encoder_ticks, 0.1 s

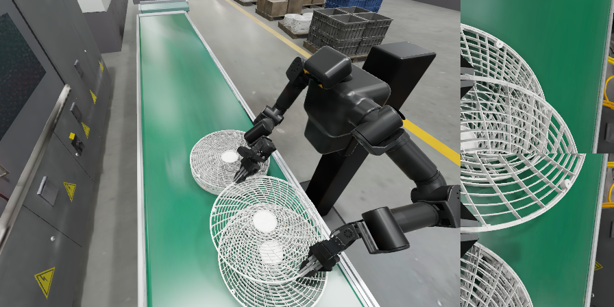R joints -22 -10 43 -110 -74 54 -73, 444 47 162, 68 15 -72, 21 -98 0, 7. L joints 43 44 41 -126 73 52 22, 349 493 163, 68 15 -72, 21 -98 0, 7. Camera 655 615 973, -20 -66 -72, -95 30 0
1801,1938,2539,796,1209,2662,1216,7,2533,2551,2513,611,2875,2641,2304,7

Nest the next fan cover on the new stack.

1765,1940,2584,826,1188,2625,1201,0,2541,2555,2528,633,2869,2641,2276,0
